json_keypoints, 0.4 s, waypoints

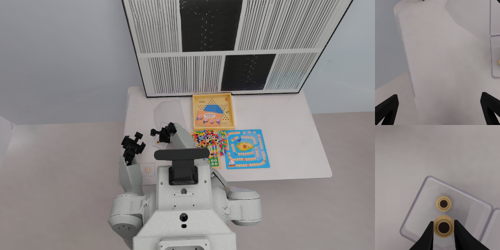R 511 165 56, 3 49 -87, 100 -6 0, 23. L 467 312 169, 78 -1 -63, -35 -85 -41, 89. Camera -81 -17 1420, 46 -1 -89, -4 -100 -2
{"right": {"points": [507.3, 106.1, 160.1, 489.5, 166.4, 55.7, 532.1, 163.7, 55.7]}, "left": {"points": [374.3, 313.8, 245.1, 448.5, 266.0, 147.1, 486.2, 358.5, 191.6]}}

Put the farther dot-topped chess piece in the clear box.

{"right": {"points": [510.4, 100.6, 157.1, 498.5, 159.7, 52.0, 531.2, 157.4, 52.2]}, "left": {"points": [374.2, 313.8, 245.0, 448.4, 266.2, 147.1, 486.1, 358.5, 191.5]}}
